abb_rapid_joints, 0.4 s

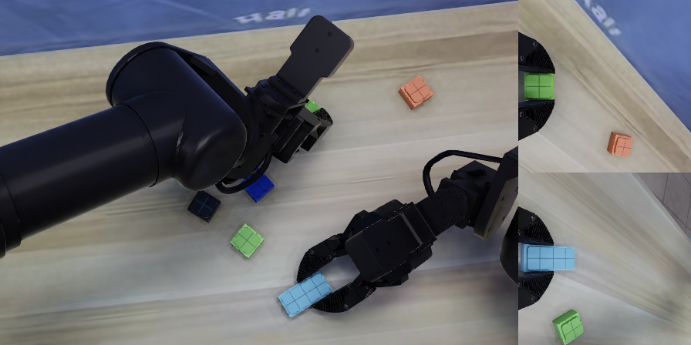R joints 5 -34 36 -84 21 -14 58, 170 -70 22, -21 67 -71, 96 29 0, 31. L joints -58 8 -103 -70 79 33 22, 390 -112 46, 27 -37 -89, -81 -59 0, 30. Camera 154 7 972, 18 -5 -98, -25 -97 0
T_ROB_R: MoveAbsJ [5.2,-33.9,35.7,-84.5,20.8,-14.3,57.6], vmax, fine, tool0;
T_ROB_R: g_MoveTo 30.6;
T_ROB_L: MoveAbsJ [-57.9,8.2,-103.4,-70.0,79.4,32.6,21.5], vmax, fine, tool0;
T_ROB_L: g_MoveTo 30.2;

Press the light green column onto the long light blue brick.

T_ROB_R: g_MoveTo 0.3;
T_ROB_L: MoveAbsJ [-59.8,18.1,-100.2,-79.3,75.6,36.0,18.6], vmax, fine, tool0;
T_ROB_L: g_MoveTo 0.0;
